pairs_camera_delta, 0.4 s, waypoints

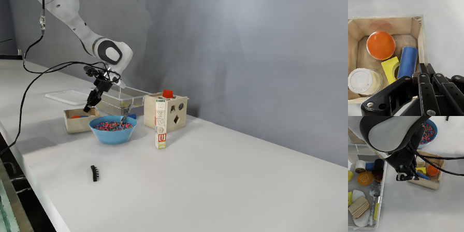R -404 -31 973, -54 84 -2, -50 -30 81, 5. Camera 356, 6 -95 -31

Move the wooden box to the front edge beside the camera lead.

position x=+16 y=-115 z=+3 rotation rx=+2.6 ry=+2.3 rz=-4.9 grip=-5
